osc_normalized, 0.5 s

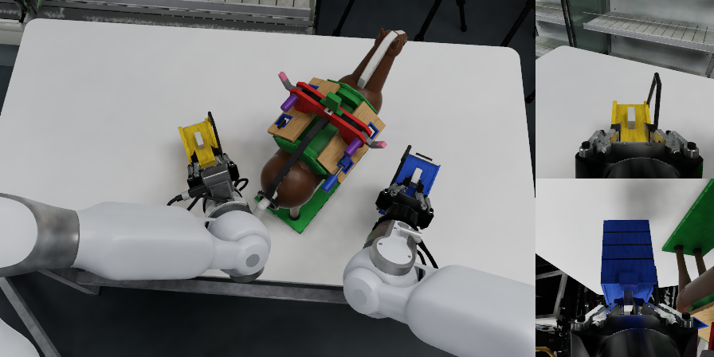R 525 -291 193, 73 -36 -58, 41 91 -4, 12. L 592 101 131, 76 30 -57, 37 -93 1, 30. Camera 184 -41 1081, 35 1 -94, 4 -100 0

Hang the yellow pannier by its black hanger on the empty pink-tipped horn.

[0.000, 0.000, 0.000, 0.000, 0.000, 0.000, 1.00, 0.099, 0.041, -0.082, 0.000, 0.000, 0.000, 0.32]
